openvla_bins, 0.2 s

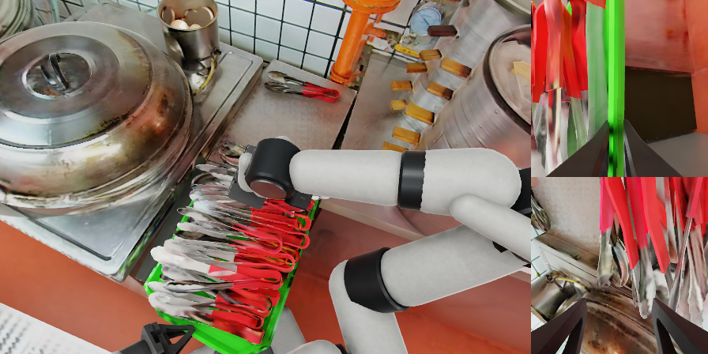R -27 -12 667, -10 -14 98, -39 91 10, 53. L -162 327 692, 74 -16 66, -28 81 52, 10. Base. Camera 764, 7 -49 -87

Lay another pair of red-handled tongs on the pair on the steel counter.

126 148 118 129 141 121 153 128 128 128 128 128 128 0 128 128 128
